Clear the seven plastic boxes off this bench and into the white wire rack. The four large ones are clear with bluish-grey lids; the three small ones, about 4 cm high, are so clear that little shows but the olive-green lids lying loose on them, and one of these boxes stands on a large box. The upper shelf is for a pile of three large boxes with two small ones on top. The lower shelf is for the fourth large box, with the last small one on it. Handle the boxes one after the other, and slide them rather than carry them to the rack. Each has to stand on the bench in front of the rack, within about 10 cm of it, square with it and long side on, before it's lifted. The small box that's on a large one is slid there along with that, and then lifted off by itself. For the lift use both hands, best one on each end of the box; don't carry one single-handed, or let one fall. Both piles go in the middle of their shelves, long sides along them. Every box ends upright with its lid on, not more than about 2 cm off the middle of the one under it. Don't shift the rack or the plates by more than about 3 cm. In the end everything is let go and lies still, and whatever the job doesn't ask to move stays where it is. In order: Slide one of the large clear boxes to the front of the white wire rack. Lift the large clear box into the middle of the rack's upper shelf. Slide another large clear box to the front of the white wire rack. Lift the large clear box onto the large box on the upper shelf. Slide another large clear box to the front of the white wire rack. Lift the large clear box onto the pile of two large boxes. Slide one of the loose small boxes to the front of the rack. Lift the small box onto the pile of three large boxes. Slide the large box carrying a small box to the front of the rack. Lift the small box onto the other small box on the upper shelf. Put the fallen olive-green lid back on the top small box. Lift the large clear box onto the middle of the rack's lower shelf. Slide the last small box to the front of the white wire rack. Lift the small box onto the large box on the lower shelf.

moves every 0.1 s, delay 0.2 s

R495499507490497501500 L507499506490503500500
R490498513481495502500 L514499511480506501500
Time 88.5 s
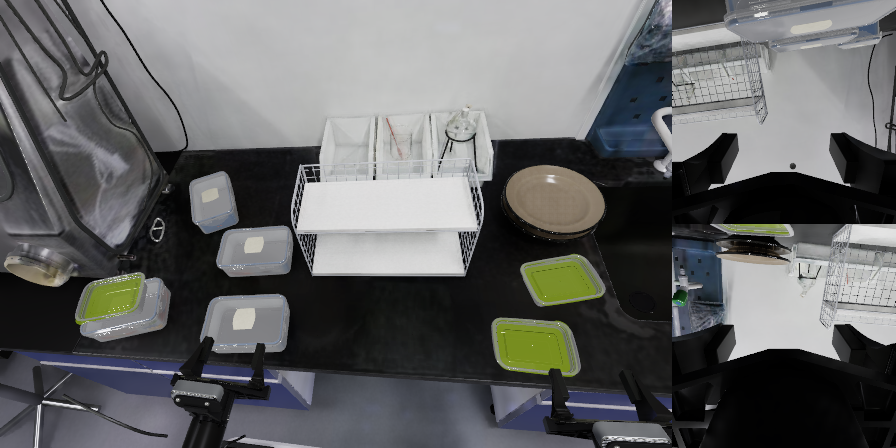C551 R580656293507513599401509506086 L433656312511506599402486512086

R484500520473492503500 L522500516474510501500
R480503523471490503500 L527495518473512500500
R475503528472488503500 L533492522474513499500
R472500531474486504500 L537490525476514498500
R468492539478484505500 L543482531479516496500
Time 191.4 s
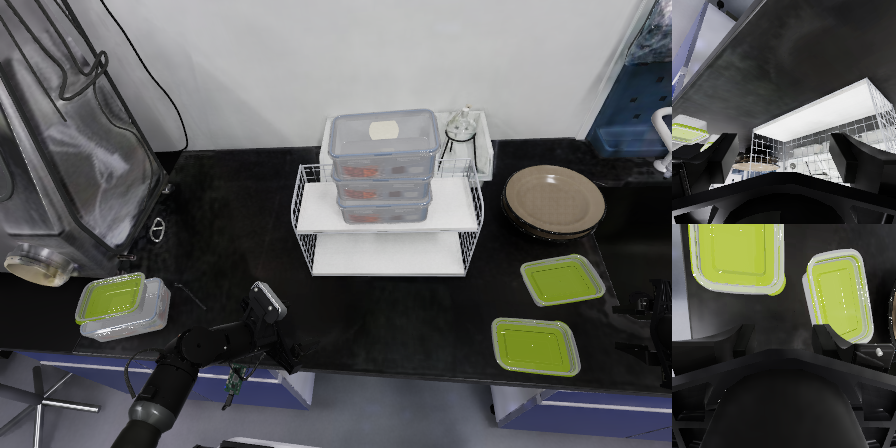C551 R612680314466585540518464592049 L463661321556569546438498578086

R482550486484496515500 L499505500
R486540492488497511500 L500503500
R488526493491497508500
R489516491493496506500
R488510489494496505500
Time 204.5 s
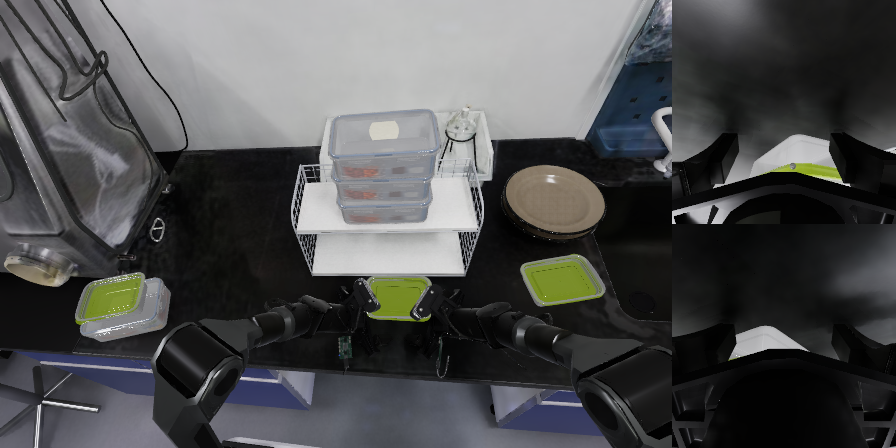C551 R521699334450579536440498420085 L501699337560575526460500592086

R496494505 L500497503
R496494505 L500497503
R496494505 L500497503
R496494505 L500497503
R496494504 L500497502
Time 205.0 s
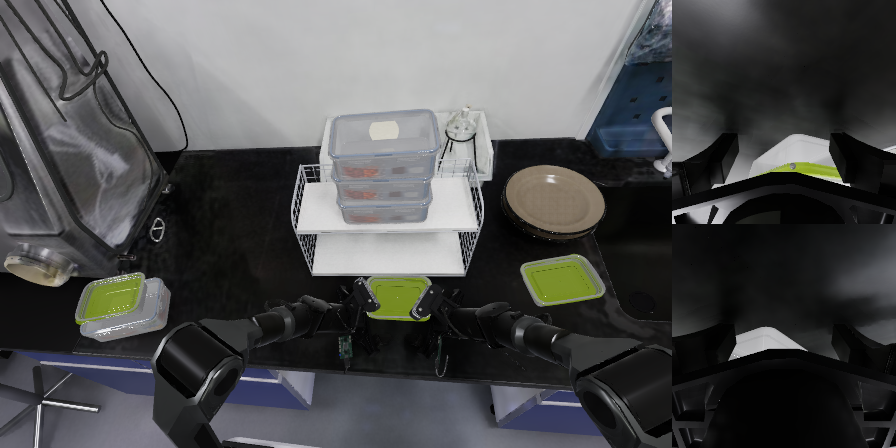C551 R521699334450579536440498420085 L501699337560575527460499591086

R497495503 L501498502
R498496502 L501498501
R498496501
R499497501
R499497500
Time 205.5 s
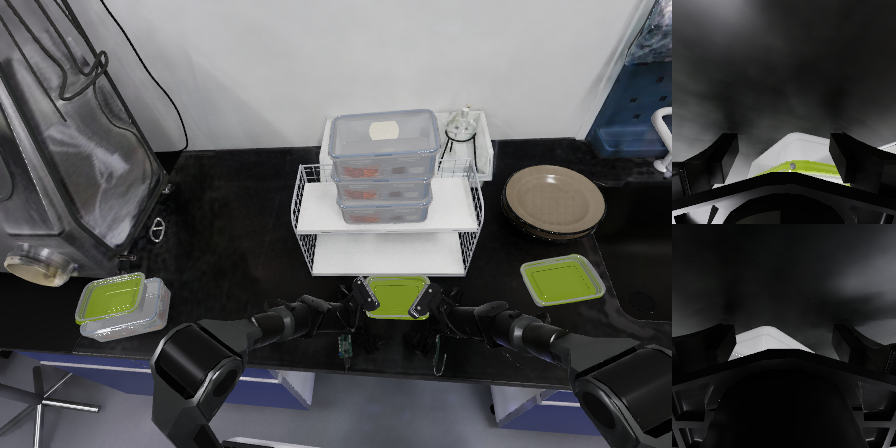C551 R521699335450578537440499420085 L500699337559575528458499591086

R499497500
R499498500
R499498500
R499498500
R499498500
R499498500
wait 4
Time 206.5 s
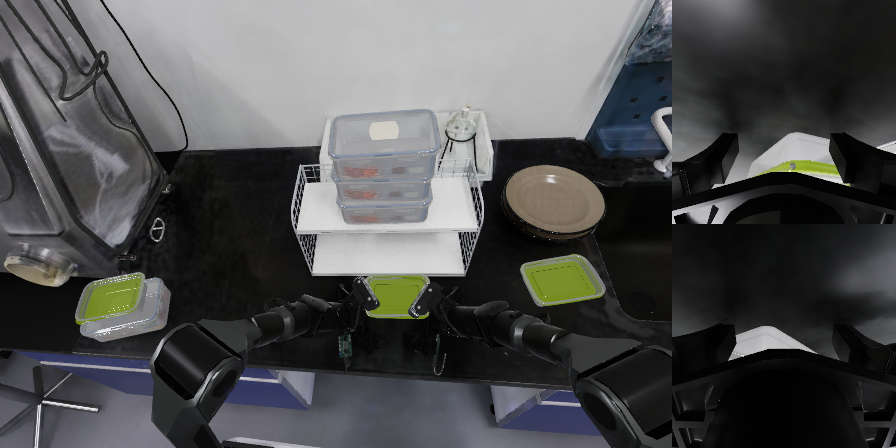C551 R521698335450578538440500420085 L501699338559575528458499591086

R501492500500501500500 L499492501501499500500
R503483501501502499500 L497484502501498501500
R503474501501503502500 L497474502501496498500
R503469500501503504500 L497469502500495496500
R503462499500504509500 L497462502500495492500
R503457499500504512500 L497456501499496489500
R503452500500504514500 L498451502498496487500
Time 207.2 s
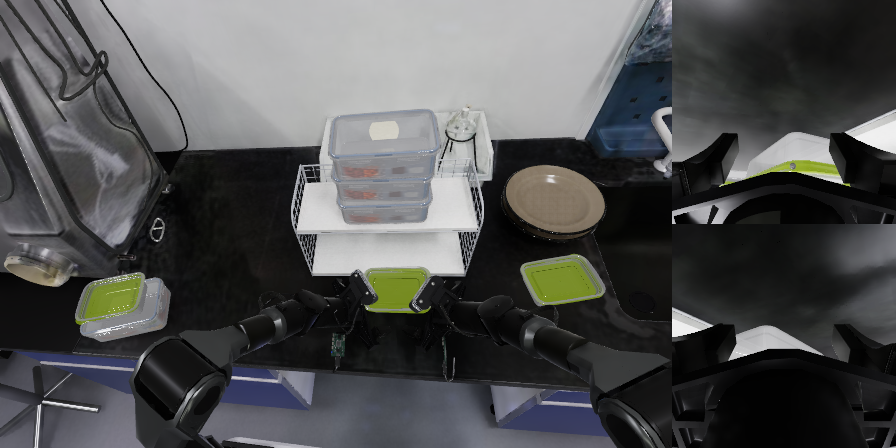C551 R520687335447574540438498421085 L500688338562572532455499589086

R503451501500504514500 L498450503498496487500
R502450503500504515500 L499450505497495486500
R502450504499504515500 L499450506497495486500
R502449505499504516500 L499449506497495486500
R502449506499504516500 L500448506497496485500
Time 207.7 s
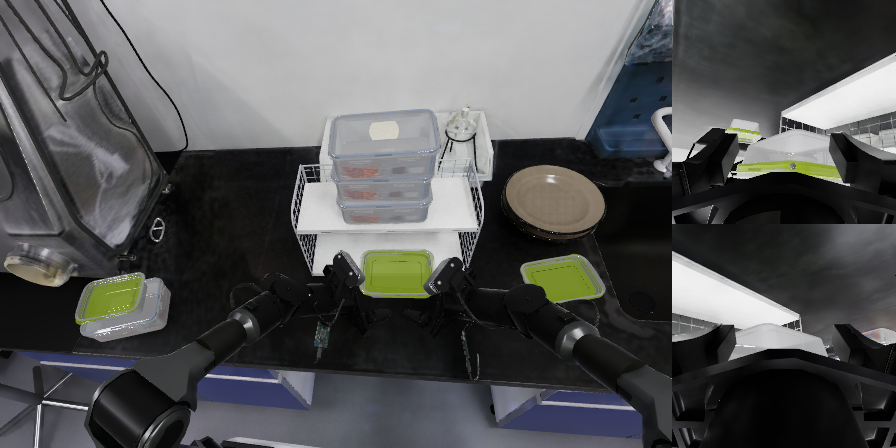C551 R520664335434561543438487423085 L501666338574559533454509588086

R501450501500501514500 L500449501497499486500
R500450496500498513500 L499450496498502488500
R500451491500496511500 L499452490498505490500
R500453489500494510500 L498453488498506491500
R500470494499497508500 L500470493498503494500
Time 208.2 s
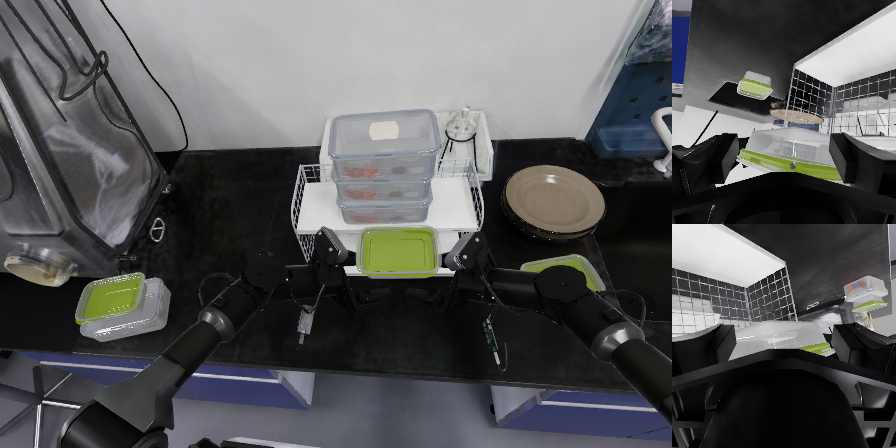C551 R521640333422547542444479420085 L500641336584546529460516590086

R499486500498499506500 L501485499497500495500
R499497504498502504500 L503496504497498496500
R498500506498502504500 L503499507497497496500
R498500507498503504500 L503499507497497496500
R498500507498503504500 L503499508497497496500
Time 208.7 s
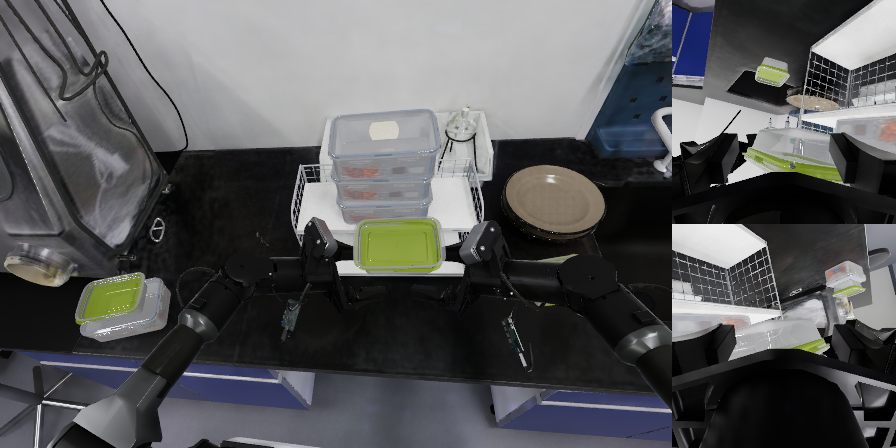C551 R522634330420545539447478418085 L499636333586545525464517592086

R499501507498503504500 L503500507498497497500
R499501506498502503500 L503500506498498497500
R499503505 L502501504
R499503502 L502502502
hold
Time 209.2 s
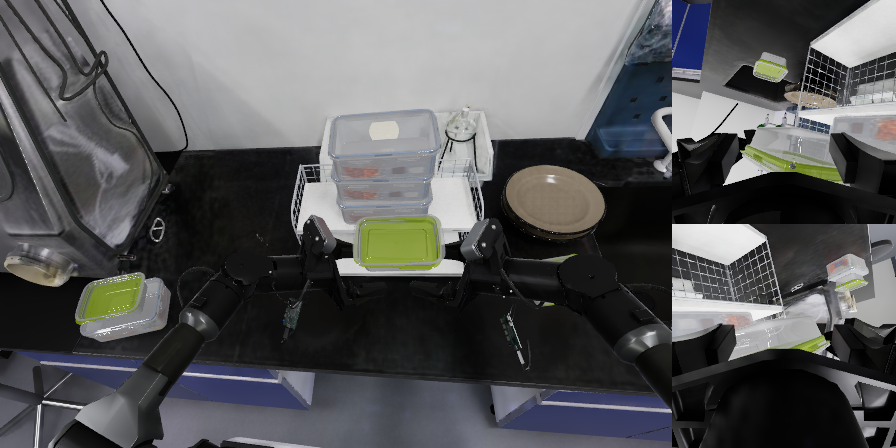C551 R522634332419543541446475420085 L500635335586543527462520590086

hold
hold
hold
hold
hold
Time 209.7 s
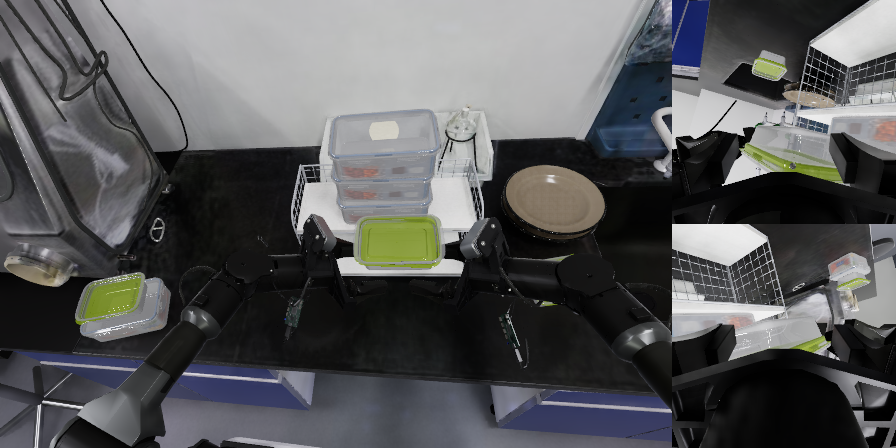C551 R522634332419543541446474420085 L500636335586542527462520590086

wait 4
R500483500500500504500 L500483499499500496500
R500466500501500509500 L500466499499500492500
R500452500501501512500 L500452499498500489500
R500445498500501514500 L499445498498499487500
R500442496500500515500 L499443497498499487500
R500440495501500515500 L498442497498500487500
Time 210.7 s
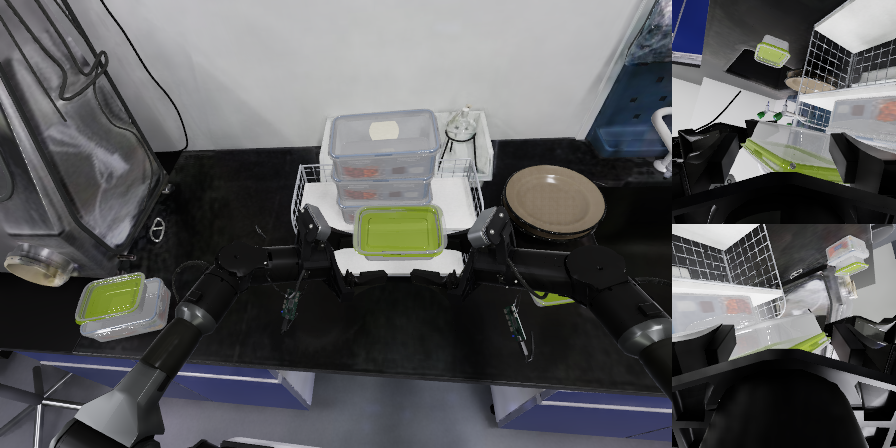C551 R522624334416535542447471420085 L500625337590535528463524590086

R501441495501500515500 L498443497498500487500
R501441495501500515500 L497444497498499486500
R502441496501500515500 L497445498497499486500
R502441496501501515500 L497445499497499487500
R502442498501501515500 L497445500497499487500
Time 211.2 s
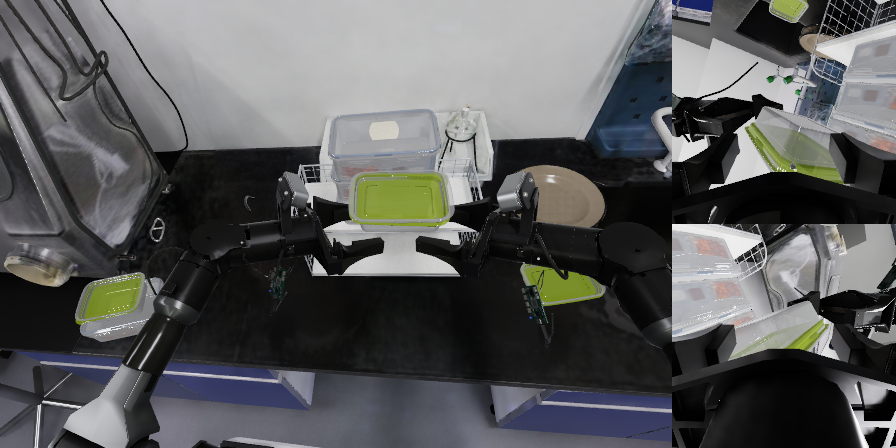C551 R523603334412519543453463420085 L499603337594520528467530590086

R503443500500502515500 L497448504496499487500
R502448510500501513500 L497454514496498488500
R500454521500501512500 L497459524497497490500
R498471533499501508500 L497475535497496493500
R496484540499502506500 L498488541498495495500
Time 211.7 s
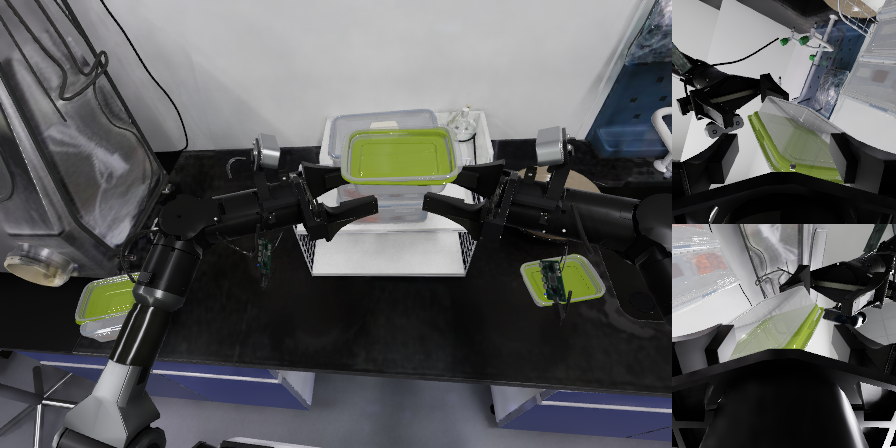C551 R524580338410501544460459418085 L499581340596505529472534590086

R495495544499502504500 L498498546498494497500
R495498545499503503500 L498501547498493498500
R494499544499503502500 L498502548499492498500
R493499543500504502500 L498502549499491498500
R494496527500503502500 L498499532500493498500
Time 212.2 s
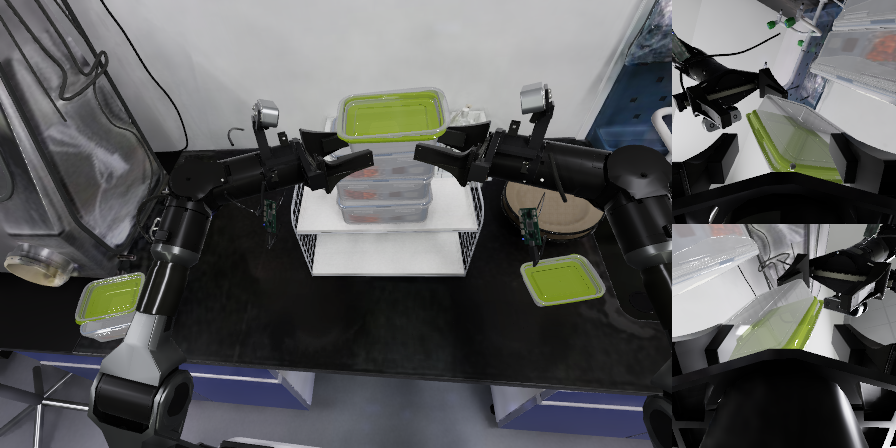C551 R523581355410500544460457419085 L498582357594504534467536587086

R496492511500503502500 L498494515500495498500
R497487499501502502500 L498489502501497498500
R497483494502502502500 L498486497501498498500
R497484494502502502500 L498486496501498498500
R497485494502502502500 L498488497501498498500
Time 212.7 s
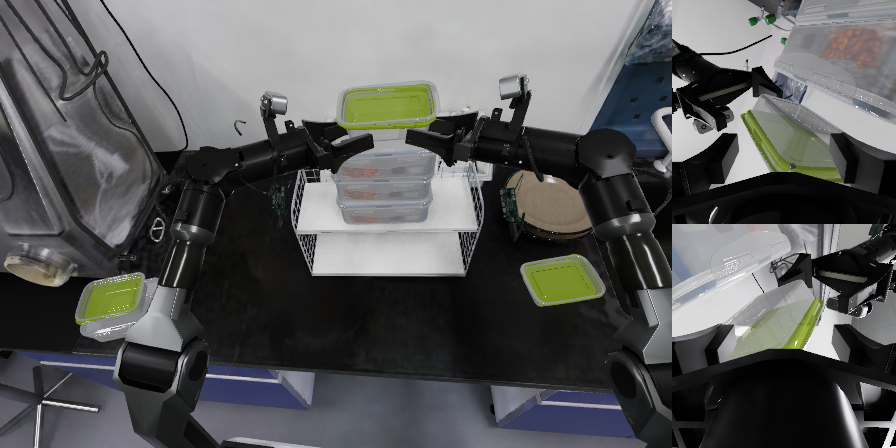C551 R522584364411501545459456420085 L498585367593505537464537586086

R498486494502502502500 L498489497501498498500
R498488494 L499491496
R499491495 L499493496
R500496498 L500496497
R501500501 L501499498
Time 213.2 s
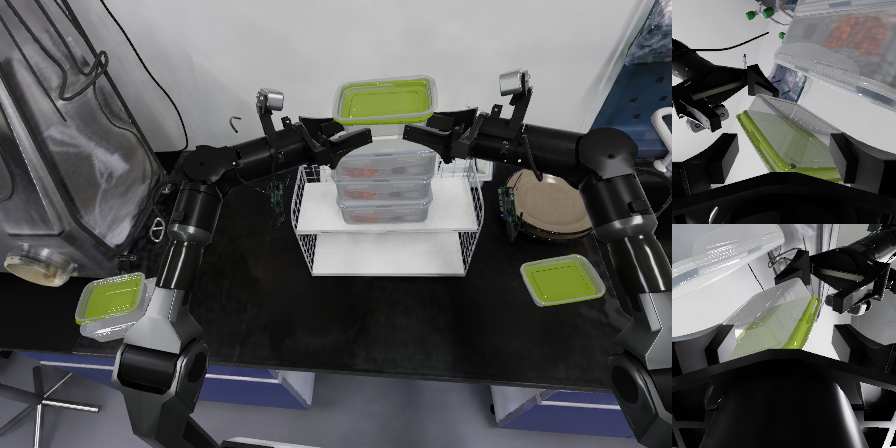C551 R521580362411499546459457420085 L497582366592503540462537585086

R502502503
R502502503
R501502503
R501502503
R501502502
R501502502
R501501501
hold
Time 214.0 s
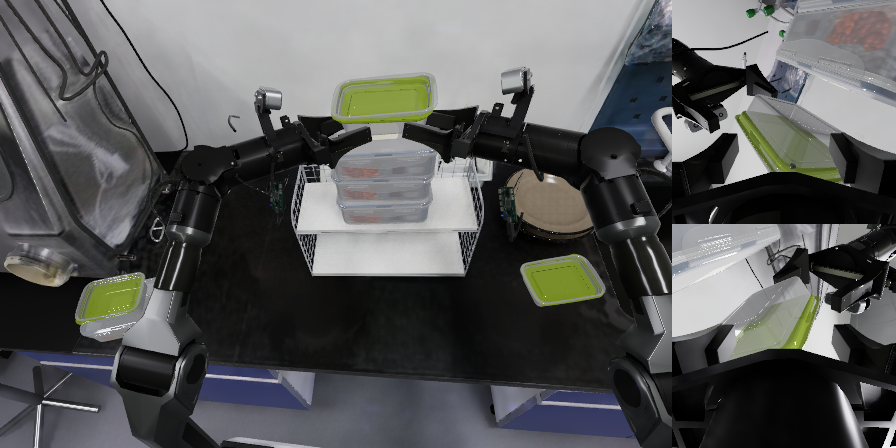C551 R521580362412499547459457420085 L497582366592503540462537585086

hold
R500503512 L501502510500499500500
R499505523501501500500 L501504521501497500500
R498509525 L501509525
R497513523 L501516526
R496514513 L501521519
R495513504 L501521512
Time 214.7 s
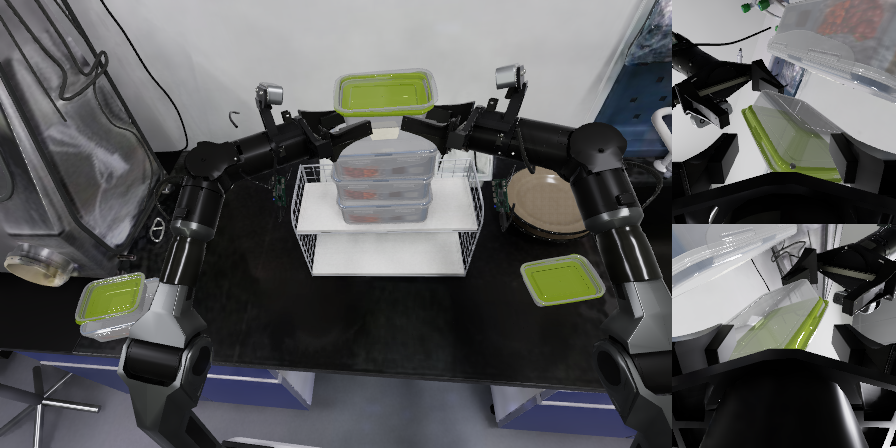C551 R521584371412498548458455421085 L498584372591502542460536584086

R495508498503499498500 L500517507
R495503494503498498500 L500512505
R499498492503500499500 L494506506501497501500
R504499494502502499500 L489504507501495501500
R504499496 L488502508501494501500
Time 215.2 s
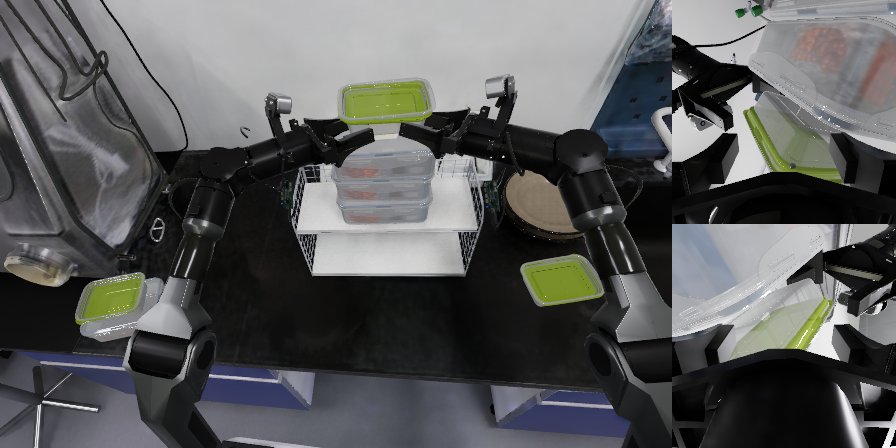C551 R522589373413499549456456422085 L498590374591503542460537584086

R505499499501502499500 L488501511502494500500
R505499500 L488500511501494500500
R505499500 L488500511501495500500
R505499500 L488500510501495500500
R505499500 L488500510501495500500
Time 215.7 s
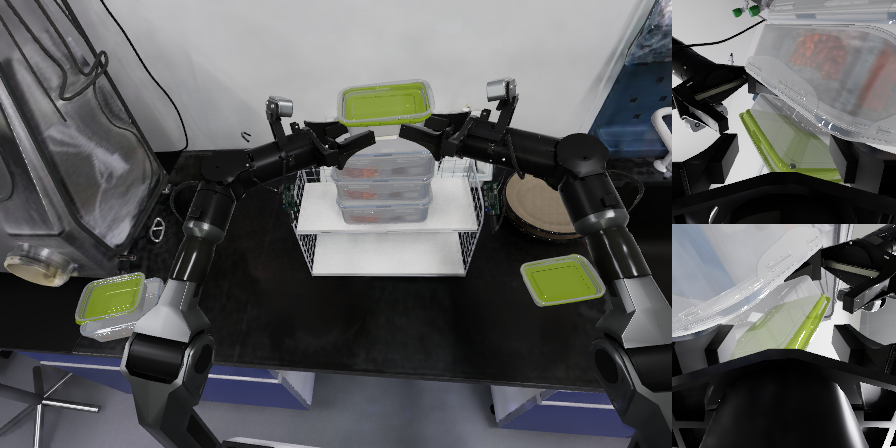C551 R522589372413498550456456422085 L498590374590503543459537583086

R505499500 L488500510501495501500
R505499500 L488500510501495501500
R505499500 L488500509501496501500
R505499501 L490500508501496501500
R505499501 L493500506
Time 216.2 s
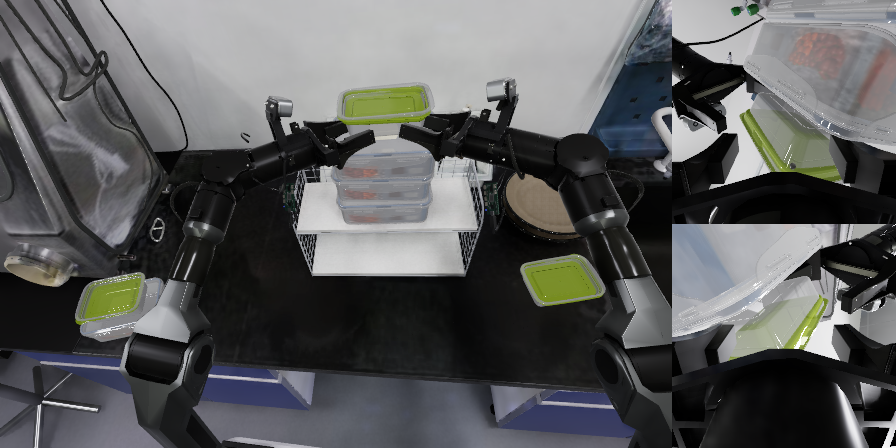C551 R522589372413498550456456422085 L497590375589502545458537583086

R504499501 L496500504
R503499500 L498500501
R502499500
hold
R502499500
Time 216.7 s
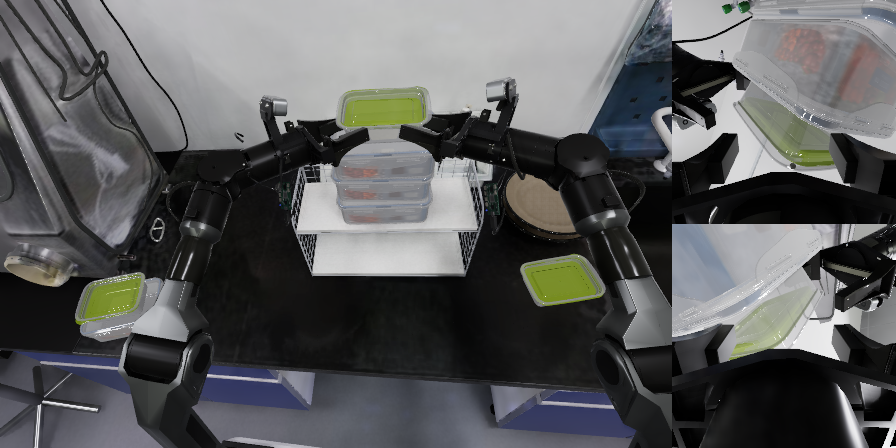C551 R522589372414499550455456422085 L496590376588503547455536582086

hold
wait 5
R505499499500499501500 L495499500500502499500
R510499498500497501500 L489498500499504499500
R513497494500496501500 L488497495499505499500
R512495491500496501500 L490496491499506499500
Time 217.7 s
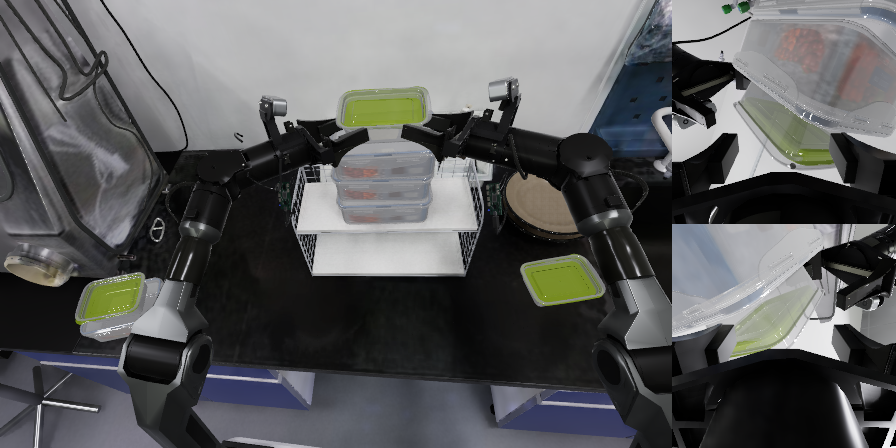C551 R524589372413499550455456422085 L494590376588503546456536582086

R507493484500496501500 L496496484498506499500
R503491478500497501500 L501494476498507499500
R501495469500496502500 L504496466498508498500
R501499464499496502500 L504499460497509498500
R506516462499500495500 L492507459495505498500
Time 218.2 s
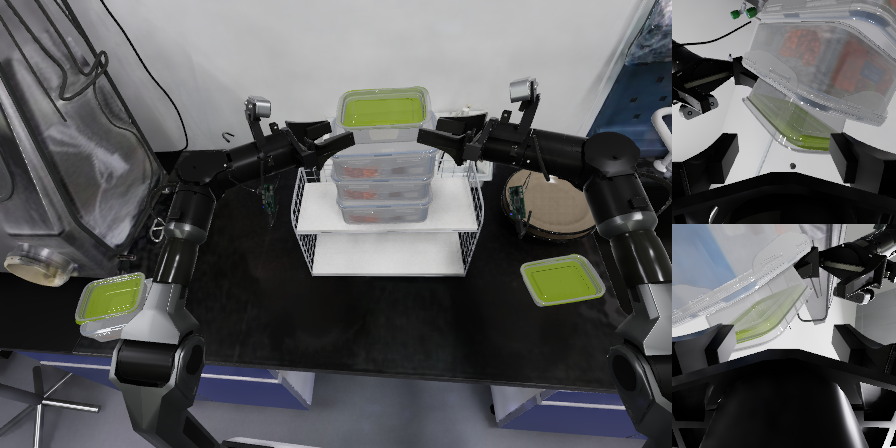C551 R527587365411500546459456421085 L491588371591504542460536584086

R510531463498505488500 L480514461493501499500
R518552467499510475500 L457522473491492499500
R524569473500514466500 L441527485489486498500
R529579476502514459500 L432531492488481497500
R532582478504513457500 L429533494488479497500
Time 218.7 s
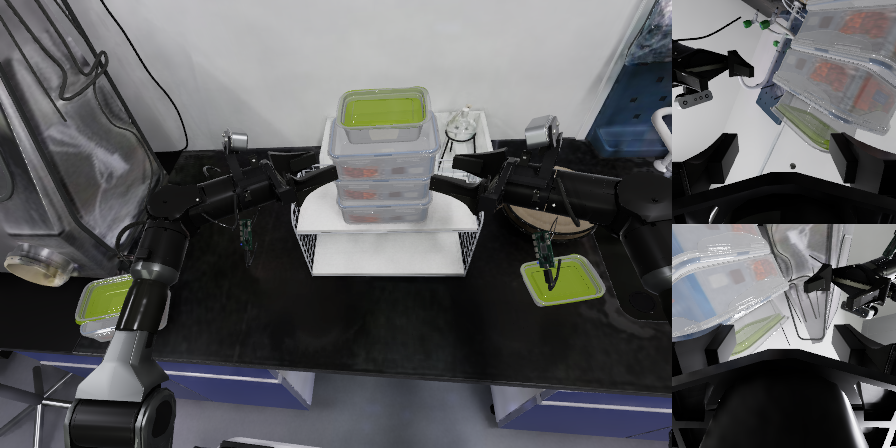C551 R533601345419524554441470425085 L474594356586507551451543576086

R532581477506508455500 L429533494489478496500
R532579476507504454500 L428533494489477495500
R531579474499502465500 L427534495490476494500
R531578472492503477500 L427534494490475493500
R528579470485505488500 L427533493491476492500
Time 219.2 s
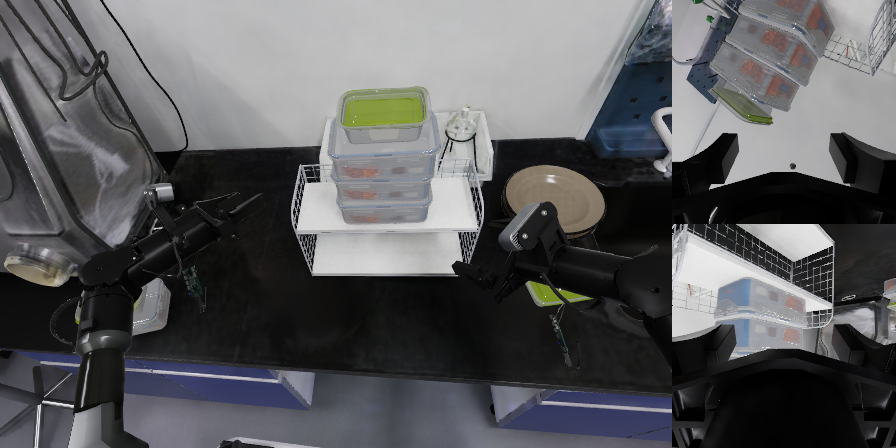C551 R543631328446559561431510429085 L441605351559512580427551546086

R527579469482507493500 L427532493491476491500
R525575473480508495500 L427532493491477490500
R523570475480507496500 L428533492492478488500
R517552481485506497500 L428533492489479485500
R512537486489504499500 L428534492486481482500
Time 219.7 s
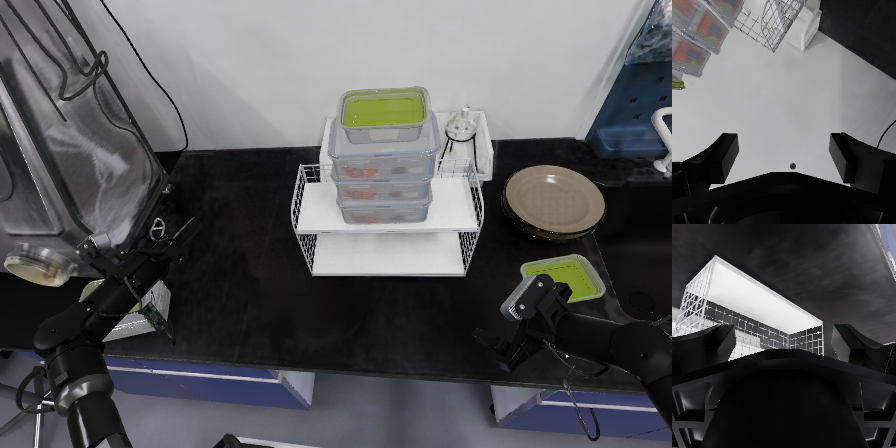C551 R550656314454573550427500432085 L411615346526516595419557512086

R508519494495503499500 L427535492485482478493
R504509499498502500500 L426537492484483476493
R502508502 L427536492485485476492
R503511503496501499500 L428535492487487476495
R503514504495501499500 L429535491488488477494
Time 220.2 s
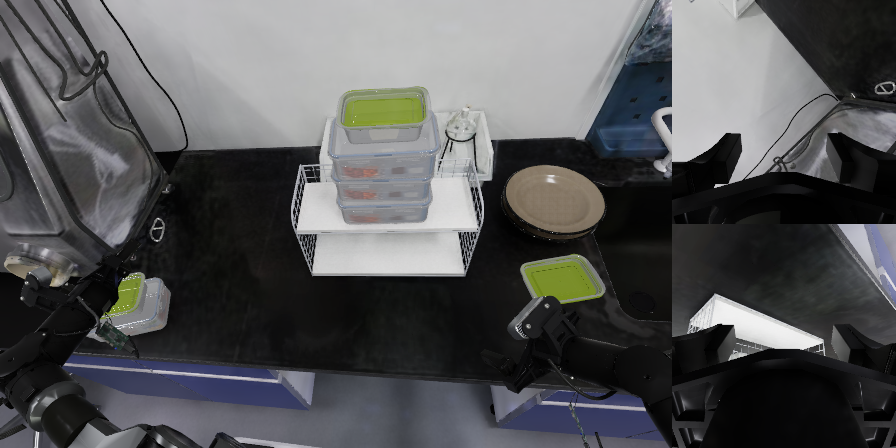C551 R552659310455574550424497435085 L380625340498531595434571476077

R503514503495500498500 L430534491489489478500
R504514503495500498500 L430533490490489480494
R504514504495500498500 L431533490491489481500
R503513503495500498500 L431532490491490483494
R503510503497500499500 L431531489492490485500
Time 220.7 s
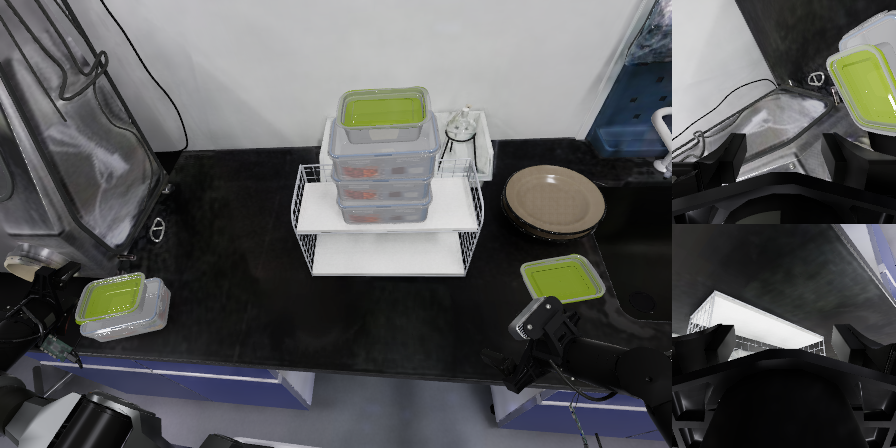C551 R552660310455574549424496435085 L348635335485545588458578453069

R502505502 L430530489493489487494
R501502501 L431529489494489489500
L435535494493490489494
L440541499493492489500
L459554511492495486494
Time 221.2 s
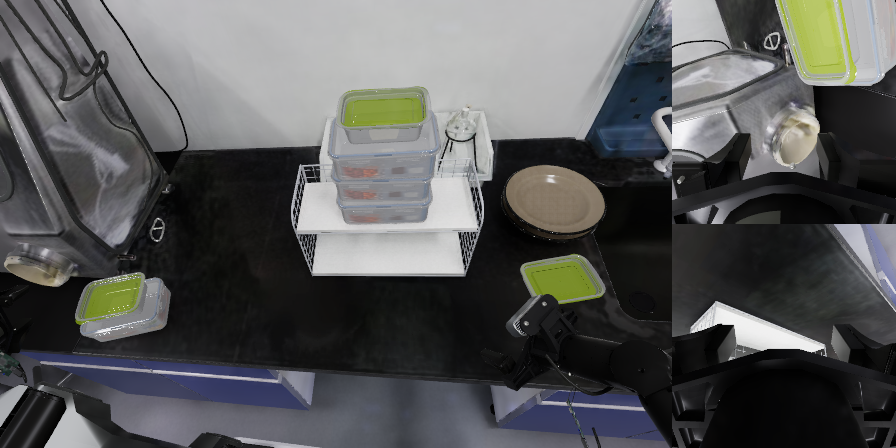C551 R553663311456576547424495436085 L313647330475557578480576438059

L477563521491498484500
L493568531490500483494
L501568536490501483500
L504559534491500486495
L504551530492499488500
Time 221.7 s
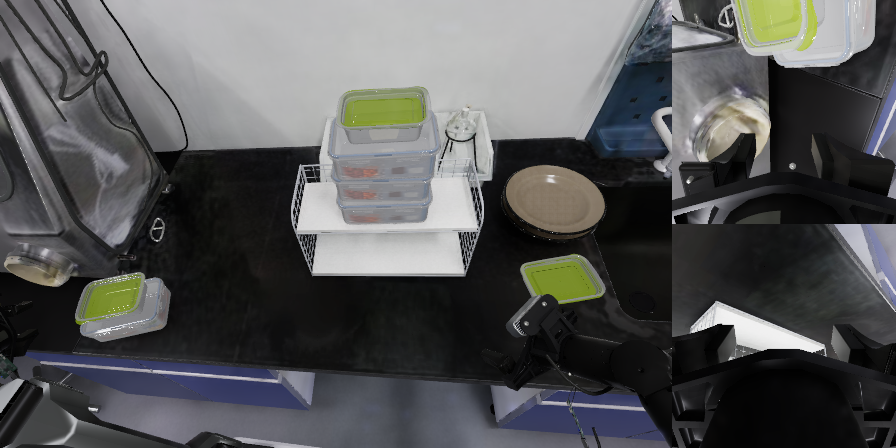C551 R553663311456576547424496435085 L302673338483569571496571430051

L504536522494499492500
L504526517496499494500
L504512510497500497500
L503501505
L502495502
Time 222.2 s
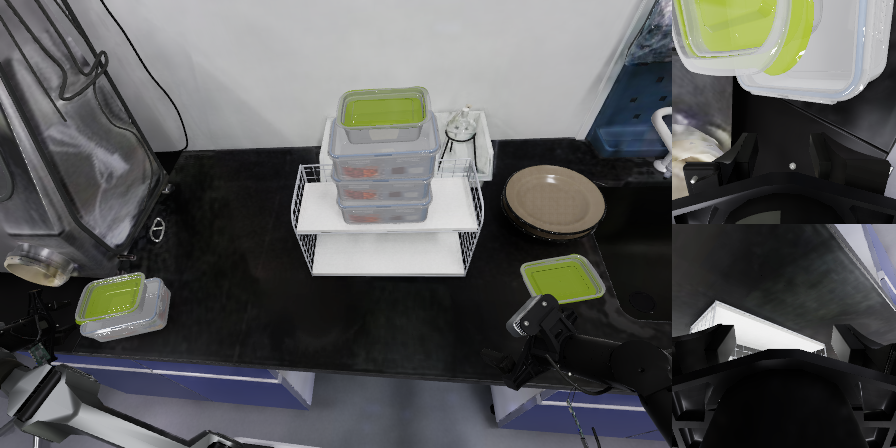C551 R553662311455576547424495436085 L303691347491575565507566425048

L503493501
L503494501
L504495501
L504495501
L504496501
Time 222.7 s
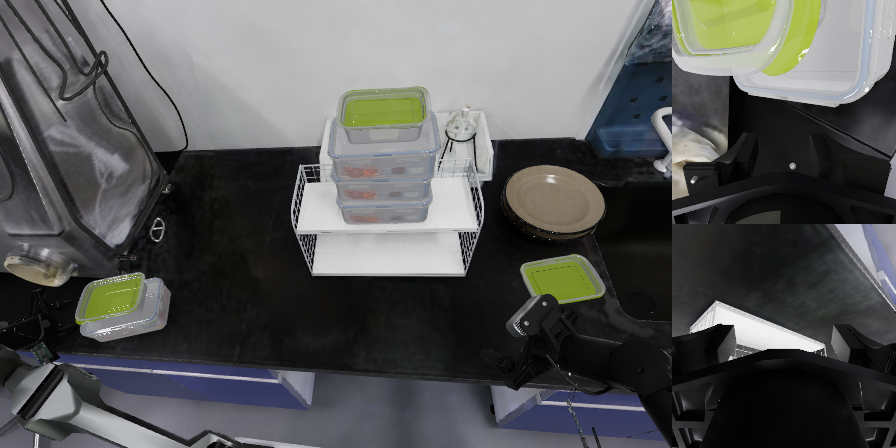C551 R553662311455576547424495436085 L303691347490576565507565425048

L502495500
L501495500
L500497500
L500498500
hold
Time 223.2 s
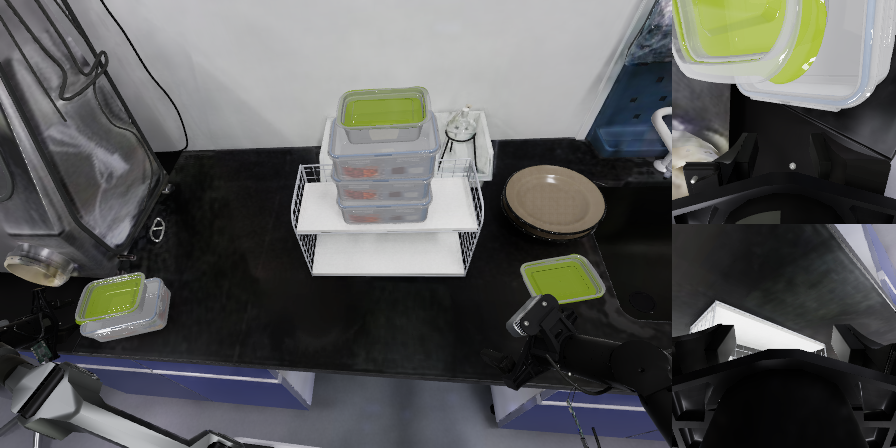C551 R553662311455576547424495436085 L304690347491576564506565424048

hold
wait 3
L503509500499501498500
L507518500499501496500
L517517501497503494500
L525516502496504493500
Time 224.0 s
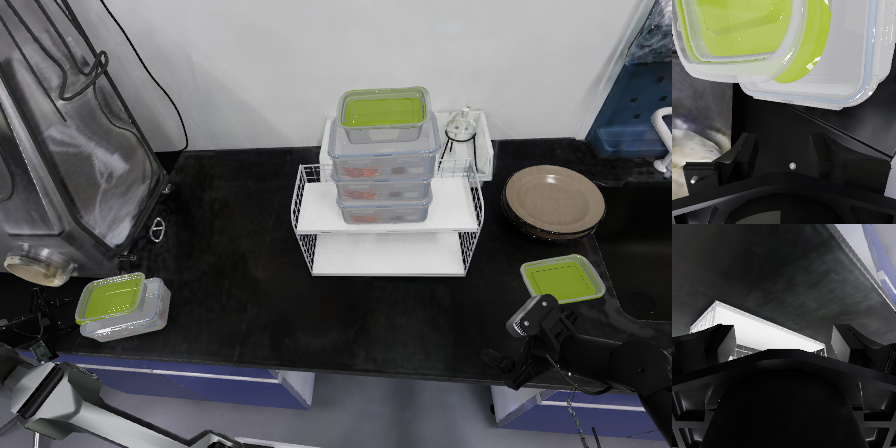C551 R553662311455576547424495436085 L304690347491576564506565424048

L531509503495505493500
L534504503494506494500
L539503502494507494500
L544506501494508493500
L551508502493509492500
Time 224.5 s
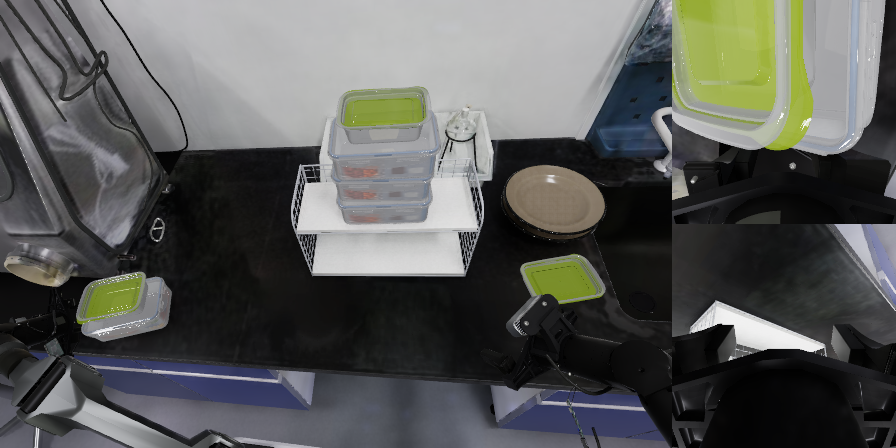C551 R553662311455576547424495436085 L315693348501581559507559420048

L554509502493510492500
L555509502492510492500
L556509501492509492500
L556510500491509492500
L556511499491508491500
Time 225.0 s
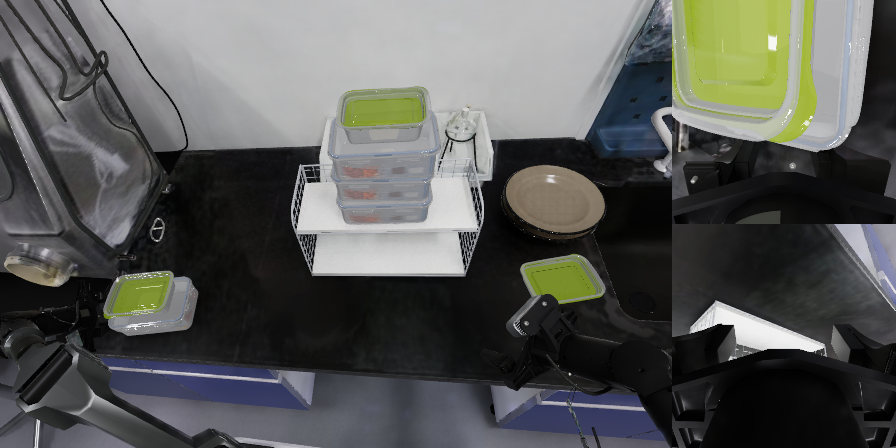C551 R553662311455576547424495436085 L335693350514584552503552415048

L555512498490508491500
L556512496490507490500
L556512495489507490500
L557512494489507490500
L558512493488507490500
